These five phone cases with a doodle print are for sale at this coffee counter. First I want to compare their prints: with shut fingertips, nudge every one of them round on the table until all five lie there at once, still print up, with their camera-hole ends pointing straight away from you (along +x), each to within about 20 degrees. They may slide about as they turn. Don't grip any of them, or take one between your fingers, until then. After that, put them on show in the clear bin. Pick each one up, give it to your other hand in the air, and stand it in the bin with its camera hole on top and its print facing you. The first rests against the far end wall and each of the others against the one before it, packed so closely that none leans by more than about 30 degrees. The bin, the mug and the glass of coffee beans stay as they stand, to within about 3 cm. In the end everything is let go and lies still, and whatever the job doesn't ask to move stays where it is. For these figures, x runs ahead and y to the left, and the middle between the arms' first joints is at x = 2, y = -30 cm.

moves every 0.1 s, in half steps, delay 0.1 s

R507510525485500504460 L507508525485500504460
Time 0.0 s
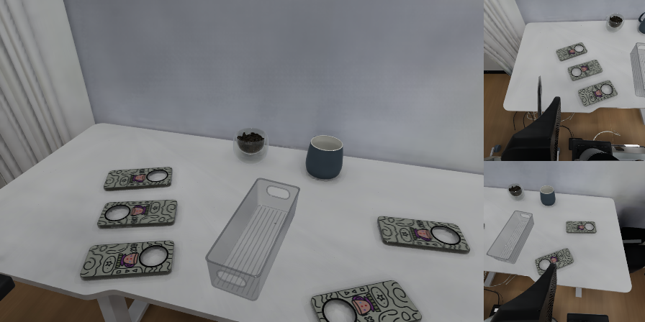C533 R564542301512562577599498486099 L418543337514566574597505477098

R514520552467502509460 L512518551469500507460
R525542584448504514460 L522538585449502512460
R532556607440504517460 L527552607440502515460
R536550615447504512460 L530546614447502512460
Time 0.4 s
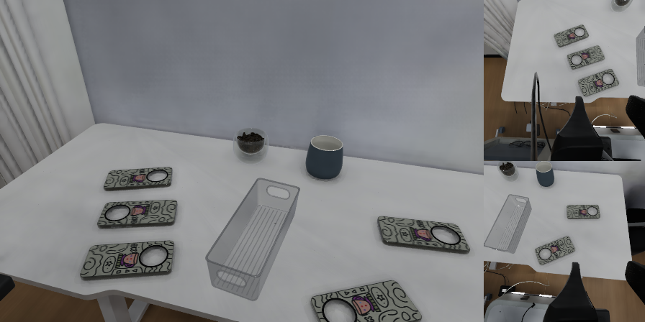C533 R566548309508579561599502485045 L420548345511581557597504475044

R540538614457504510464 L530534614459502509464
R548516622470504504480 L531508620474502505480
R557504630475504501500 L533490628482502503500
R566512641479504500500 L540492645488500501500
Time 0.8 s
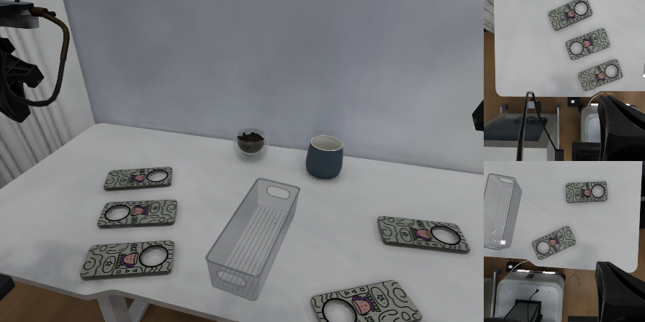C533 R572554327503593538598505481000 L424553363506594535596504473000

R575528645479506500500 L545502656487500499500
R578556640479506500500 L546526659487500499500
R579574636481504499500 L546544658487500499500
R575596622481504499500 L546566649487500499500
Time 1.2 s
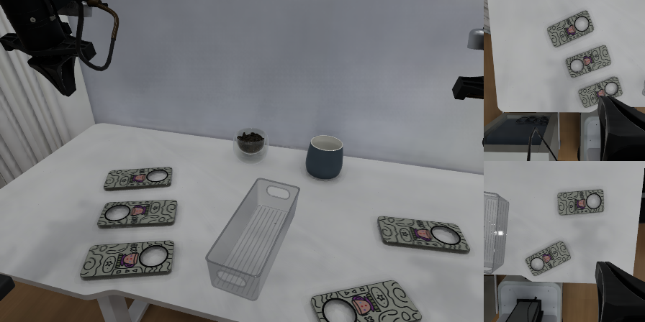C533 R583560351502597524597504477000 L431555388504597526596503473000

R573610613483502498500 L546582643487500499500
R568626595483502498500 L544602629487500499500
R567634583484502500500 L541614619489500499500
R560646568485502500500 L540628605489500499500
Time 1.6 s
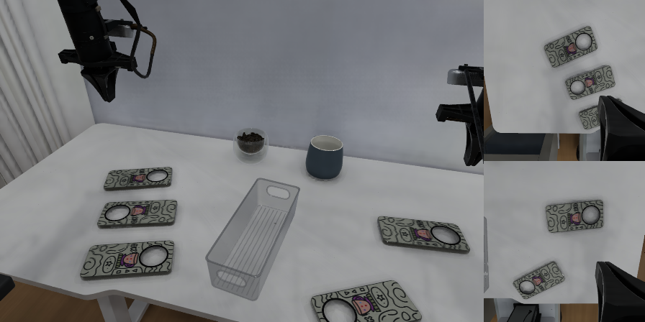C533 R593579369501599512597502475000 L437569411503598517596502473000

R557652557485502500500 L539636595489500499500
R547652541487500499500 L536646579491500498500
R542650530489500499500 L533652568491500498500
R530622517 L528652550494500500500
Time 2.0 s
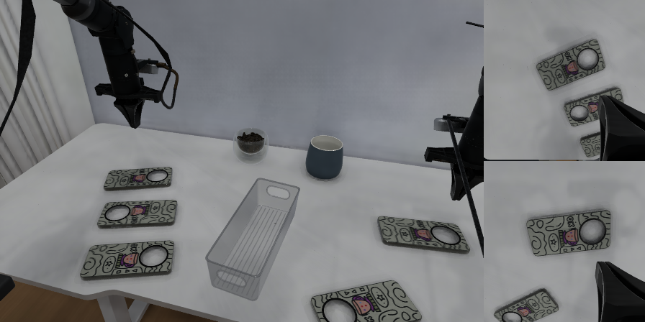C533 R600605377499600503596501473000 L441592426502599510596501473000

R522596511 L525650539494500500500
R516552506 L519622524
R512522507 L514594515
R512504505 L511552509
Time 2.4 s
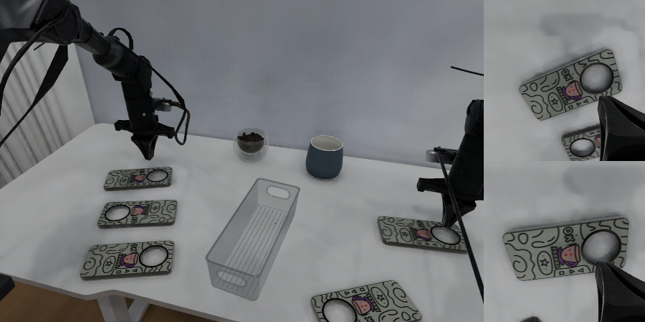C533 R602620378499600500596501472000 L443616431501600506596501472000

R511500503 L511520509
R511500503 L510504508
R509500502 L510500506
R507500502 L509502504
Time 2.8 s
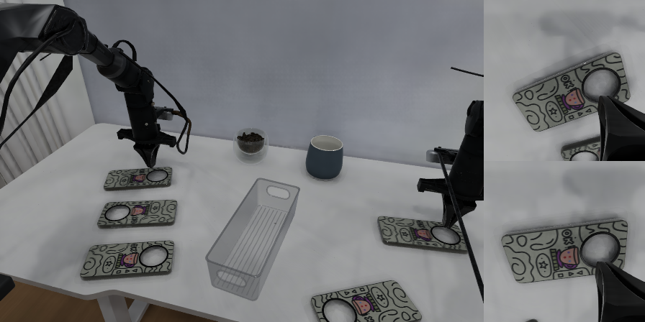C533 R603620378500600501596501472000 L444620431501600506596501472000

R504500501 L509502504
L509502502
L504502501
hold
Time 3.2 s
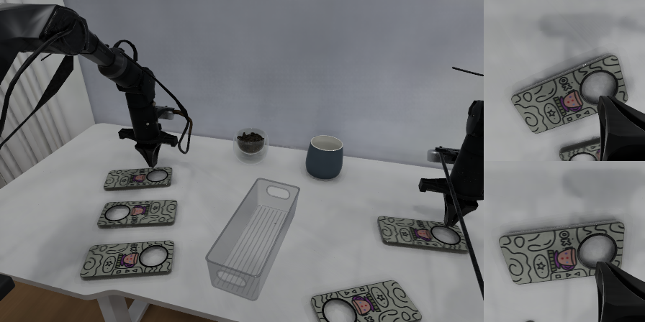C533 R604620378500600501596500473000 L445620432502600507596500472000

hold
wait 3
R500514500 L500512500
R502526501 L501526502
R502540501 L501542502
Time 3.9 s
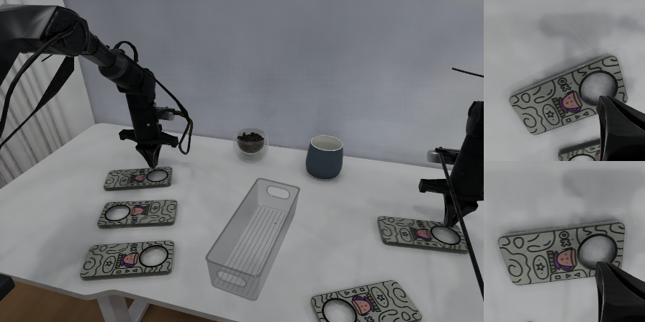C533 R604621378500600501596500473000 L445621432502600507596500473000

R504548501 L500552500
R502542501 L500546500
R503536503500502500500 L500538500
R511518509 L500520515
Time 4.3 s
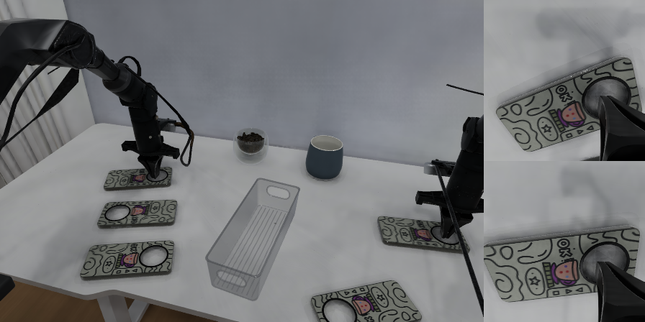C533 R604628378500600501596500473000 L445629431502600506596500472000

R521508515504502499500 L499506527504500499500
R532498526506502498500 L490498546510500497500
R538498533508500498500 L481500553513500496500
R541498549509500495500 L466500565518500497500
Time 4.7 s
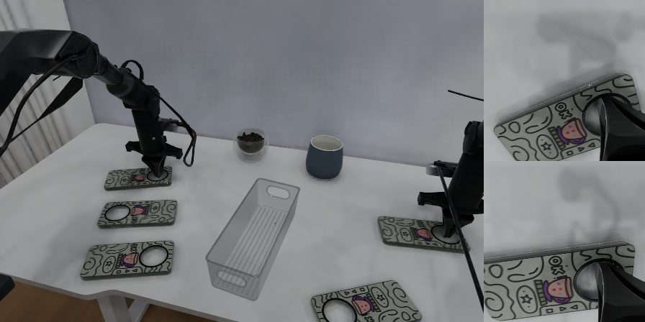C533 R608630382502600505596500473000 L446631437503599511596500473000

R539498558511500495500 L453498579524500497500
R529496567517502493500 L443498580527500499500
R524496570521502492500 L438500575527502501500
R510496572521500492500 L433502558521502502500
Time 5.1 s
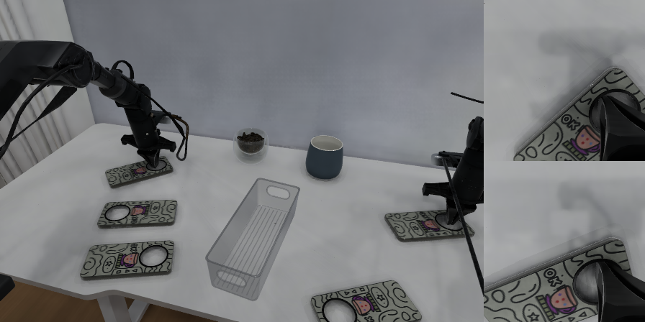C533 R615630392506599513596498473000 L440630449505597523596501474000

R499496579525500491500 L430502546516502504500
R484496577525500493500 L421502530510500506500
R469496577524500496500 L412504518504500507500
R450498576522500498500 L402504504500500506500
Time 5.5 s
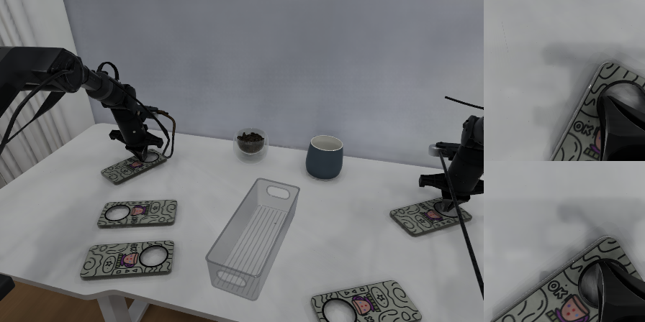C533 R617630403511596525596497472000 L430630456504595532596505474000

R438498575523500500500 L396504493494500508500
R424498571521500500500 L405506479490500507500
R417498569519500503500 L417506469487500506500
R411498560516500504500 L439506467487502506500
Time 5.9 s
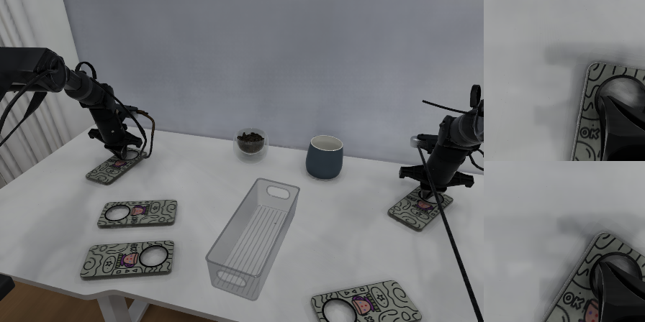C533 R609630415512593536596498473000 L415630457501595532596508475000

R409500552512500507500 L451506466487502504500
R416498540510500506500 L467504472488502503500
R421500530506498507500 L479504477490502503500
R437500520505498505500 L491480482492502502500
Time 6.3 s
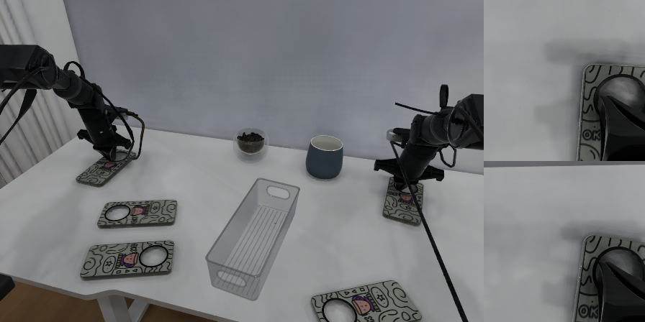C533 R597630422510590542596502473000 L409630455500595530596508474000

R450500514 L498458484492502500500
R467500509 L504448478490500501500
R478502504 L512440476492498500500
R489476499 L530450450489494497500
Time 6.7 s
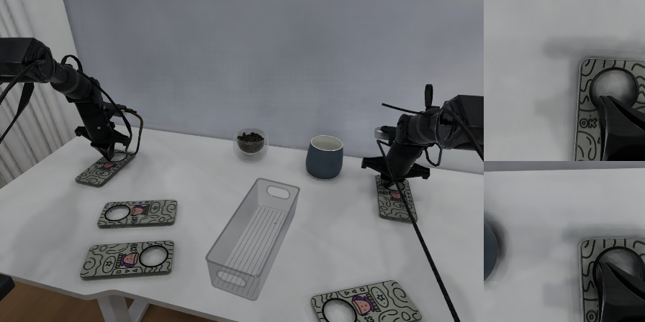C533 R591630424509590544596503474000 L409626453500597526596507474000

R495450497 L549464422484490496500
R487408497499500504500 L567476384478486496500
R477370500497500505500 L578480362478482494500
R451358487492500508500 L572482347478480496500
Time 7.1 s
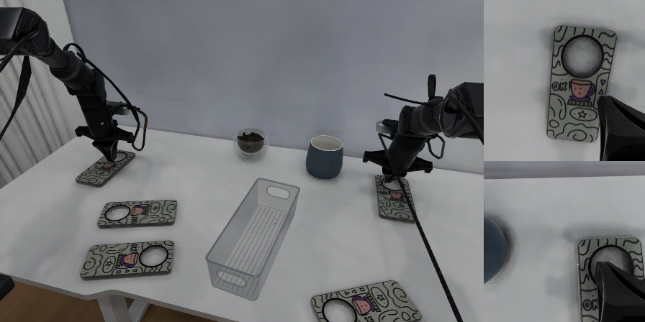C533 R591623424509590543596504474000 L417621438501599516598502481000

R423362469488500510500 L564482341479480498500
R387386438481500514500 L549486339480480501500
R364406415475500515500 L539490340482480501500
R357430390471500514500 L524498369486486502500
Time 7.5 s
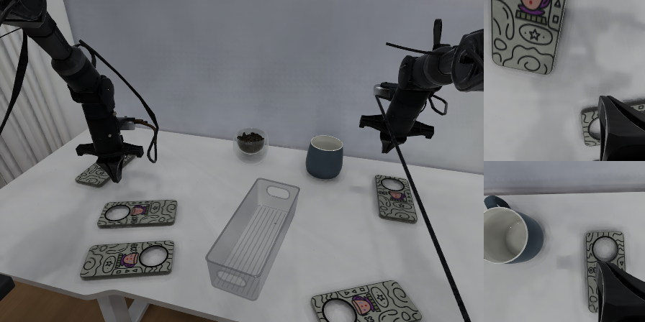C533 R581601419505592538596506474000 L428620411502600502600499493000

R359448373470500512500 L515504396490490503500
R369468358470502510500 L507502444497494503500
R379484347469502507500 L502498477
R394502336468502503500 L498494494
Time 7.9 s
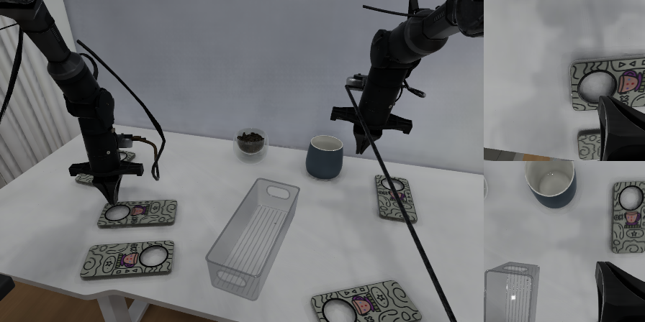C533 R559592400499597523596507474000 L431621396501600496600499500000

R407512331467502501500 L498492499
R425528326468502498500 L497492497
R437538324470502496500 L497492497
R452554328474502495500 L497494497
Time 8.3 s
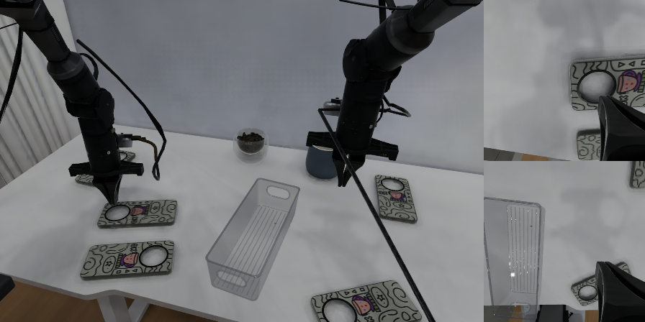C533 R545595373499600505596502473000 L431620396500600497600500500000

R464566332478502494500 L499498498
R479586348481502493500 L499500498
R489598362484500494500
R496594402491500496500
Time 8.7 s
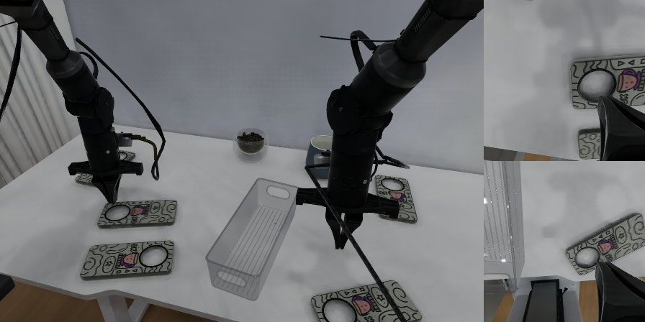C533 R540606346503600491596495473000 L431620395500600497600500499000

R499588428493500498500
R499556461
R500528477
R500508485
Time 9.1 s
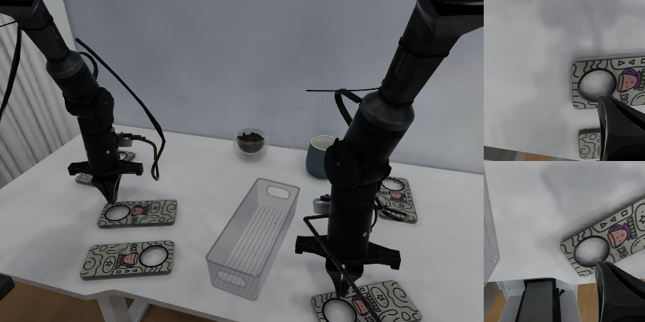C533 R540618337504599489596493473000 L431620395500600497600500499000

R500502485
R500502484
R502502483
R501502487
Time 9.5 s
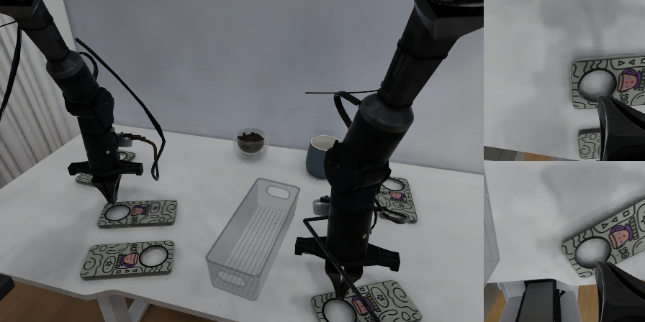C533 R539619336504599489596493473000 L431620395500600497600500499000

R500502492
R499500496
hold
hold
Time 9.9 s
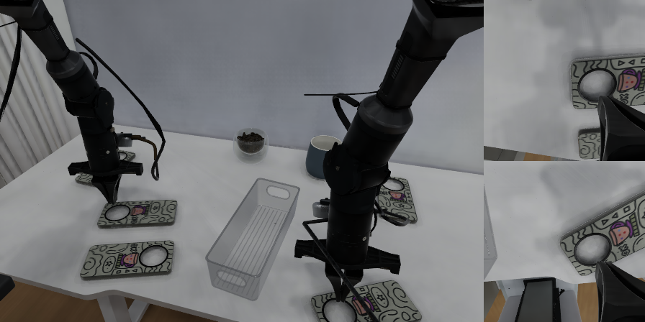C533 R539619335504599489596493473000 L431620395500600497600500499000

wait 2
R501514498 L500512500
R501528498 L500526500
R502544499 L500544500
R500552506 L500558500498502499500
R499546511 L501554502
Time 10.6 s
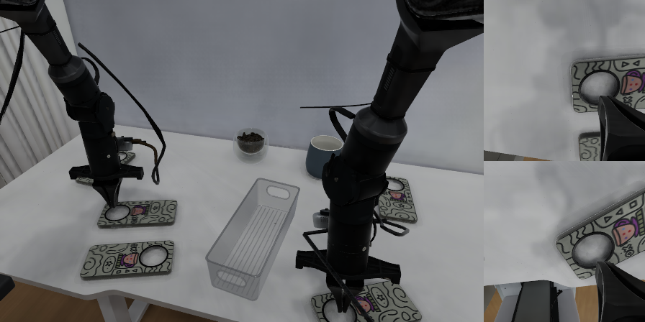C533 R540624333505599486596491473000 L431623395500600497600500499000

R497538513 L502546506
R493520529507502504500 L501528518
R491508542509502504500 L500516531
R490502563514502506500 L502508551504498499500
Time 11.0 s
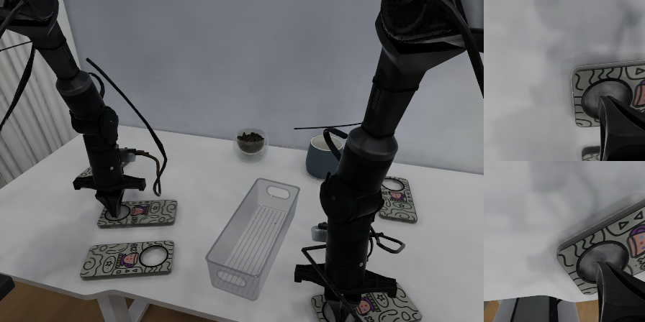C533 R540629333505599486596491474000 L431629396500600496600500497000

R492500575519502507500 L504506561
R502498591519502507500 L511506570
R507498602516502506500 L517508576498498501500
R518496609514500505500 L528506579
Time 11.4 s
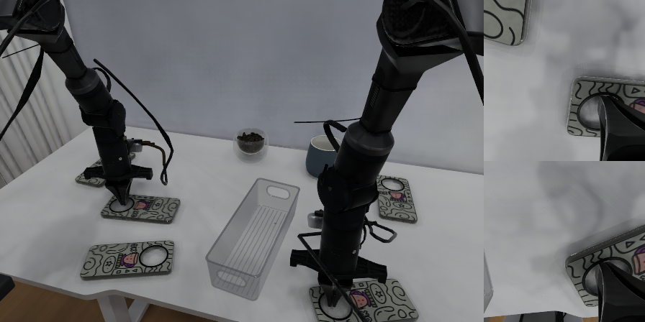C533 R539630343503600493596496473000 L433629408500600500600500497000

R527496605509500504500 L538506577498498501500
R541496595 L551506571501498498500
R550496590 L562506566503500497500
R558496583 L570508557505500496500
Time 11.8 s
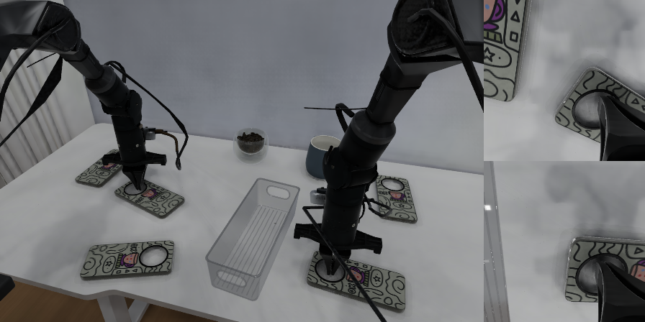C533 R543630359501600498596498473000 L439629422501600503600499498000

R566496579502502501500 L577508551507498496500
R574496571 L584506541509498495500
R580494565 L588506534509498495500
R586494555 L594506524510498493500
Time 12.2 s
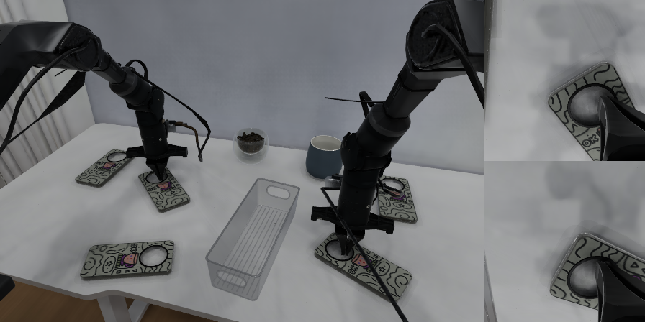C533 R553630371501600498596499473000 L451630431503600509600497498000

R592496547504500501500 L596506517510498493500
R595496536 L597508504510500493500
R597494529 L597506498510500491500
R598494518 L587506492508500492500
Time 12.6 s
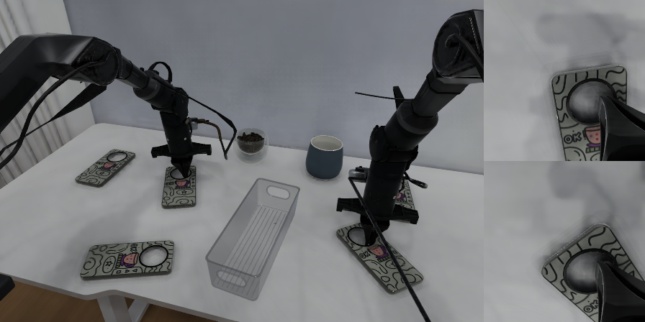C533 R567630377501600499596499473000 L466630434507599514600493498000

R600496508 L579506493506500492500
R589496500 L560506492505498495500
R578494497 L546506494503498495500
R561496496 L528506496
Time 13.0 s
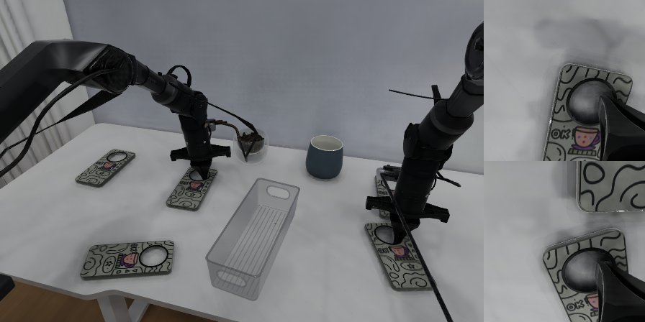C533 R581630377500600499596500473000 L478630432510598517599490497000

R547496497 L515506502
R528496503 L503484503
R516496506 L495462505
R506478507 L496452495500502500500
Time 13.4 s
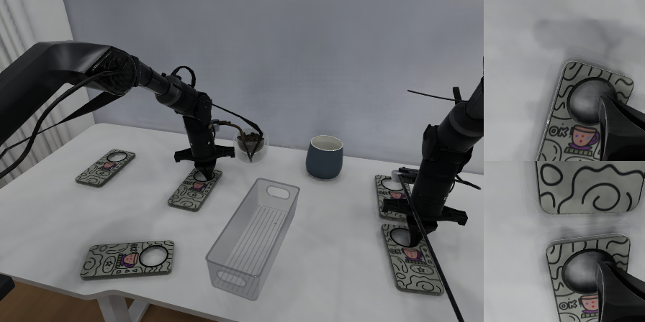C533 R587631376500600499596500474000 L480630431511598517599490498000

R502462508 L496446487
R502434508 L494458456495506504500
R503410510 L494472427490510507500
R503410510 L490484389486514510500
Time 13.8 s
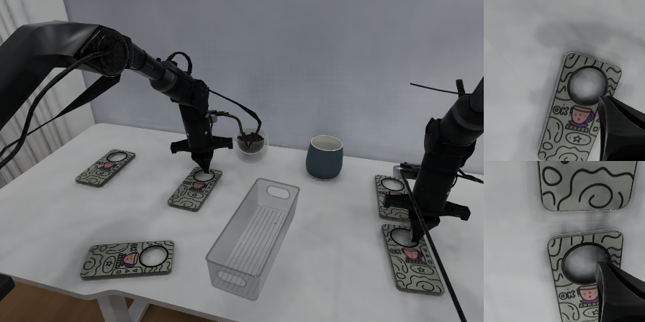C533 R587626375500600498596500474000 L478622427510598515600491497000

R502420506 L485486363484518511500
R503450503 L472490348484520511500
R503472503 L464490346486520510500
R503484503 L453492347486520510500
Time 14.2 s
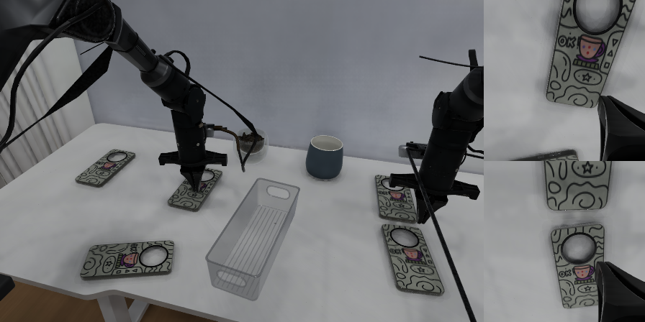C533 R588616376500600499596500474000 L475620407504600505599496490000

R504486505 L448492348488520510500
R504486505 L442494356488520510500
R502486508 L439496363488520510500
R502488508 L449504392491516507500
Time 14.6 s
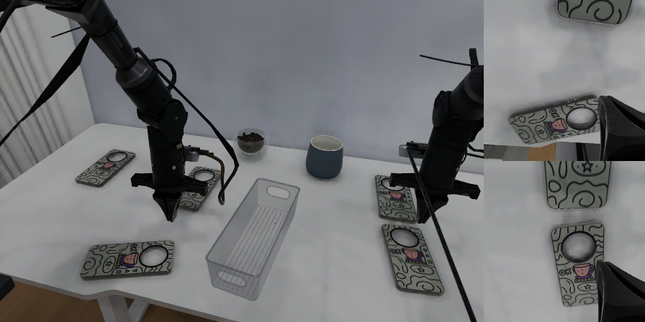C533 R587615376500600499596500473000 L464619378497600494598502479000

R501492504 L459508418493512504500
R501496504 L480508458498508501500
L494502485
L504500499
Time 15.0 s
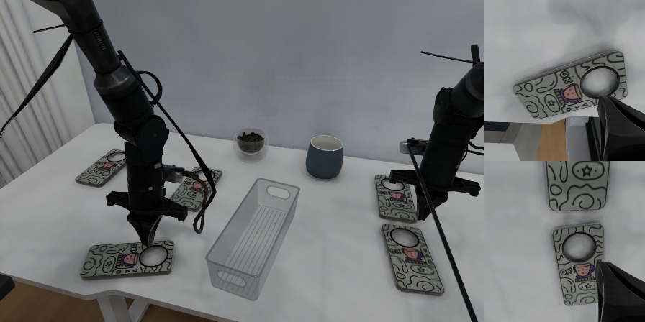C533 R587614376500600500596500473000 L457619364493599490596504474000

L504498501
hold
hold
hold
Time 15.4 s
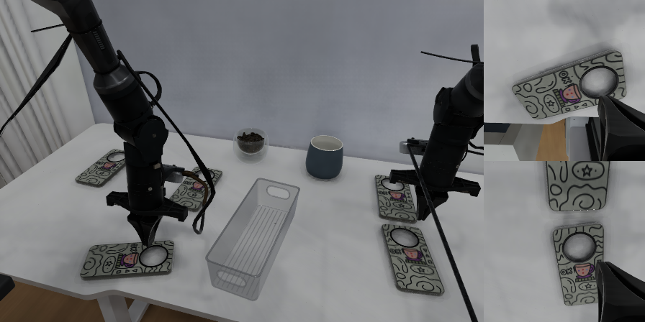C533 R587614376500600500596500473000 L457619364493599491596504474000

hold
hold
R483484505501510504540 L500514500
R465466508502520506540 L500528500
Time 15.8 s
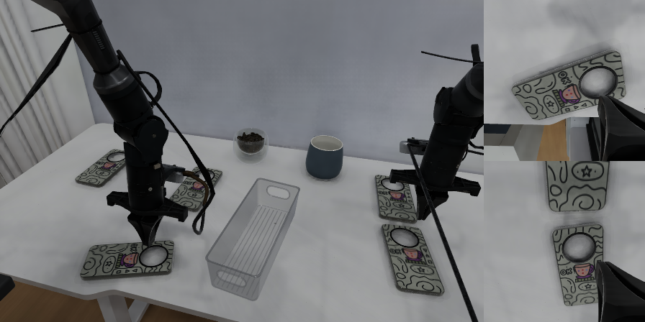C533 R587614377500600500596500473005 L457619365494599491596504473000

R422440511504540513540 L500546500
R385422513504554522540 L498558499
R353412508502564529540 L500554500
R339412497497570534539 L501546504
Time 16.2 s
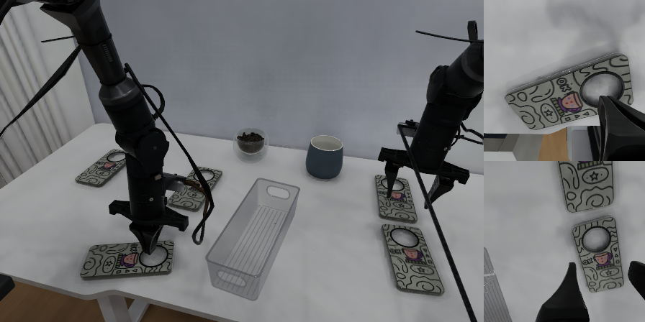C533 R577604379493600504588508453068 L457625364494599491596503471000

R337412483491572536522 L500530516502498499500
R338414476486570539508 L499518527503496497500
R338414464482568540500 L492510548505496496500
R341414457478566541500 L486508562507496494500
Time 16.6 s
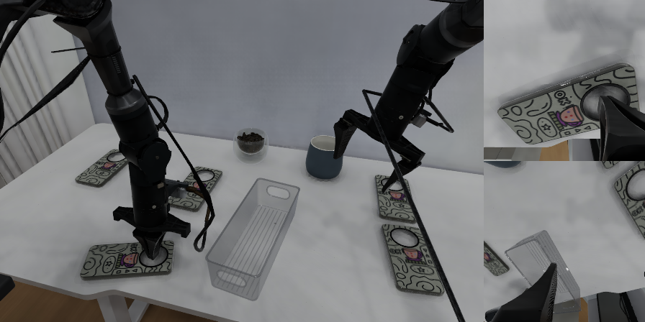C533 R551588379476597507561521423098 L458629366495600493596503471000

R344414446472562541500 L473508576507498494500
R346414439466560541500 L463508583505498495500
R354416428461556540500 L451508584
R360420423459554540500 L441508581
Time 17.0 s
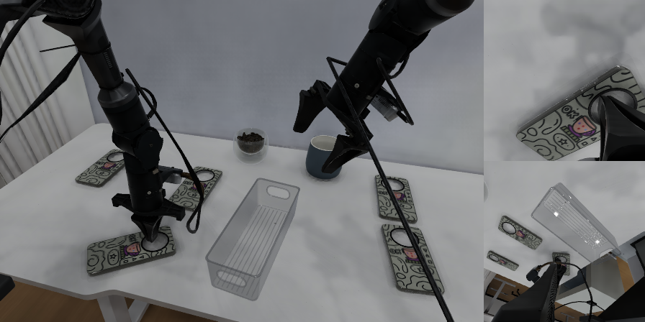C533 R527573372458590507526519405098 L454629379499600498596500471000

R385440428462542533500 L435508574498498501500
R408458436466534528500 L429508565
R445482457478520517500 L426510562
R472496475486510508500 L425508558496496499500
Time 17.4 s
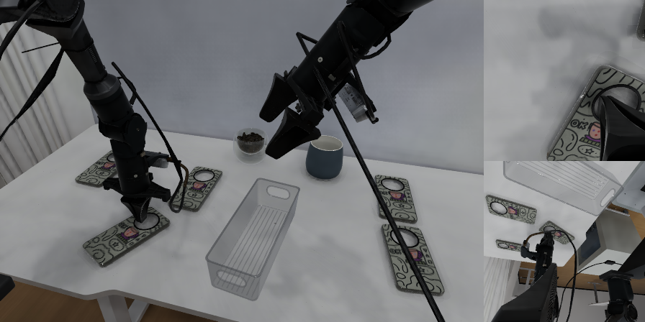C533 R509562363444582503501504400098 L445629393500600500595500470000

R489502489492504502500 L431508550496496499500
R493504491 L436508540496496499500
R495506491 L452510528494496500500
R495504491 L462510519494496500500
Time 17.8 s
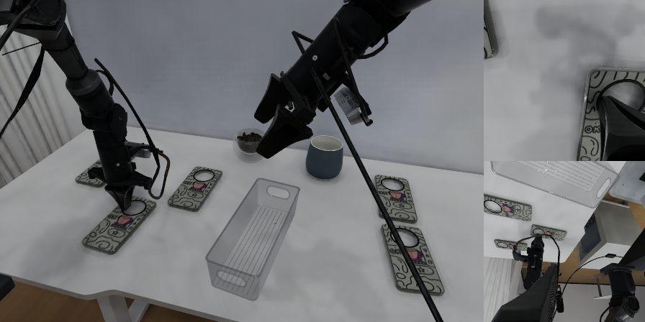C533 R508562362442581502498502400098 L434629402500600501596500471000

R495504491 L477510506494496500500
R496504493 L487508499494496500500
R496504495 L498488492494496500500
R499502498 L503470489496494499500
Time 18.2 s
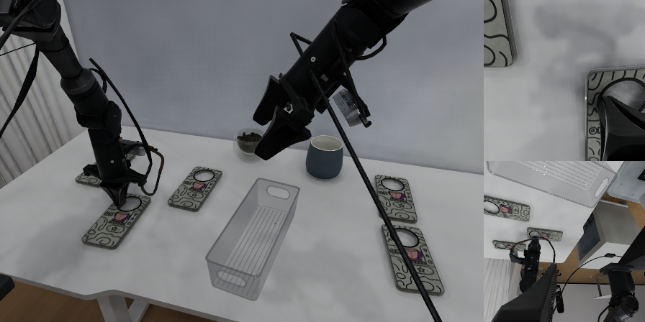C533 R507562361442581501498500400098 L431629404500600500595500470000

L510454493496494499540
L516448500498496499540
L544454511499496498540
L566462519502498499540
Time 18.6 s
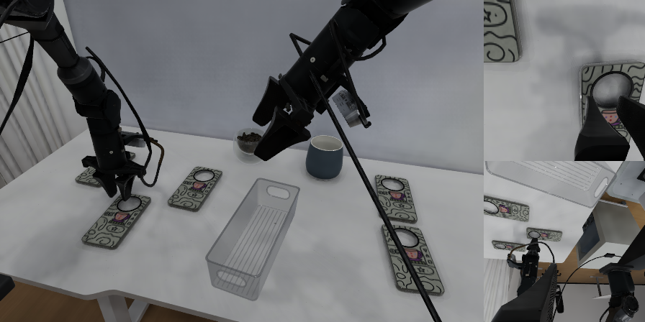C533 R507562361442581501498500400098 L432623404500600500595500469037

L602466532506498498540
L627468538508500498539
L638478532509500495522
L638490520507500496508
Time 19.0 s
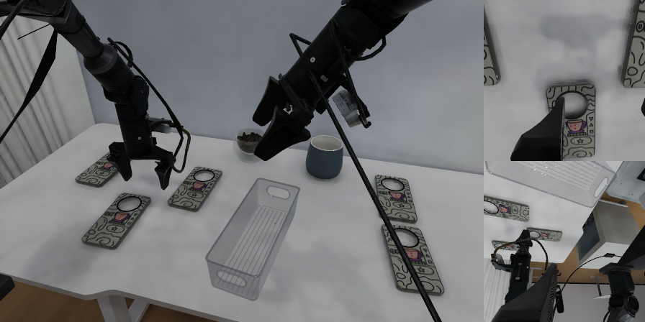C533 R507562361442581501498500400098 L449616410502600505595500468093

L610510507
L583520500500498500500
L543520496
L515516496
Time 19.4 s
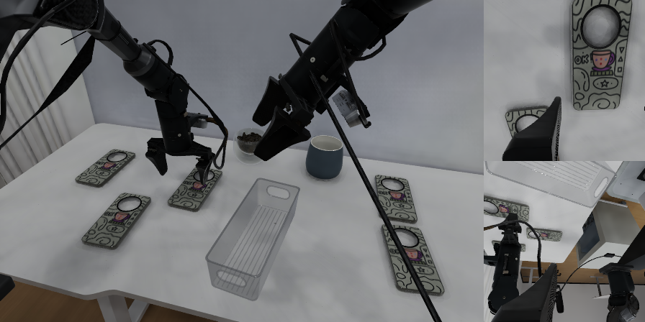C533 R507562361442581501498500400098 L468616412504599510594499466097

L499510498496496501500
L496508499
L496508499
L496508499
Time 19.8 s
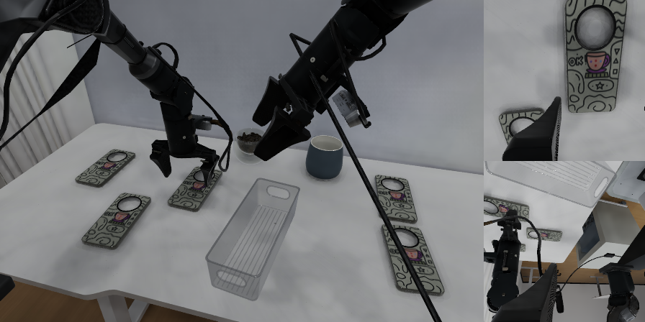C533 R507562361442581501498500400098 L469617412504599509594499466097

L496504499
hold
hold
hold
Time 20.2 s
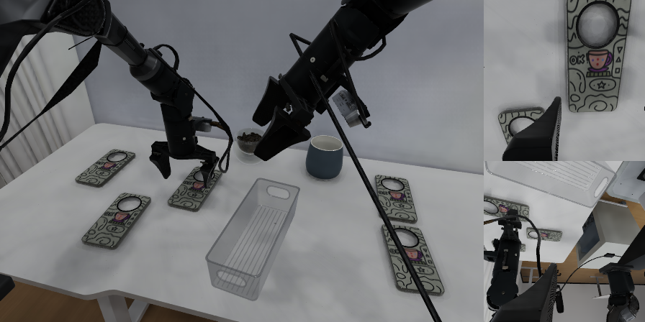C533 R507562361442581501498500400098 L469618412503600508594500467097

hold
hold
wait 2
L502516501
L502532501
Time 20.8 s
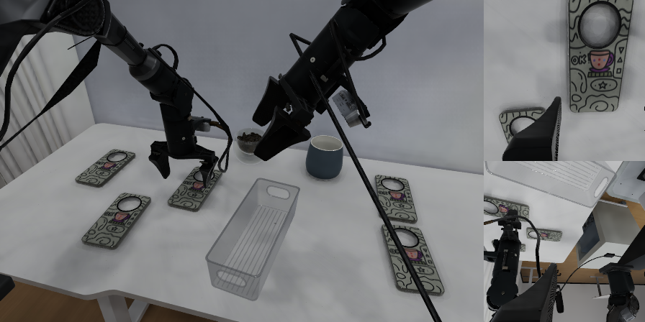C533 R507562361442581501498500400098 L469618412503600508594500467097

L503552503
L504564505
L505556511
L506546513
